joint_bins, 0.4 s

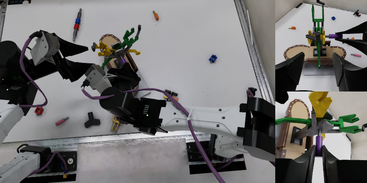R joints 71 89 55 13 58 -28, 270 1 207, 96 18 -20, 27 -64 72, 14. L joints -10 66 40 19 58 5, 291 109 252, 37 -93 -6, -93 -37 0, 59. Camera -30 -28 804, 33 -1 -94, -7 -100 -1

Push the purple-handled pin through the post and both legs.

128 127 129 124 127 129 0 128 128 128 128 128 128 177
